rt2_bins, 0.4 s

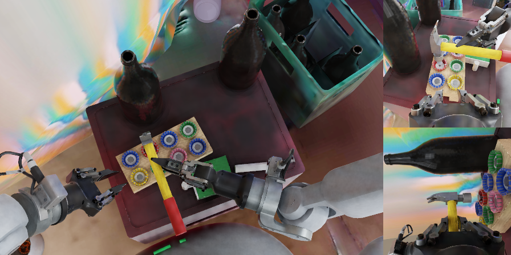R 340 -29 463, 63 78 -1, -2 1 -100, 18. L 341 53 424, 17 -62 -77, -97 -25 0, 27. Camera 136 -25 1389, 25 -10 -96, -36 -93 0

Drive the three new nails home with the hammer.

0 127 127 111 125 131 128 255 128 128 128 128 128 128 184
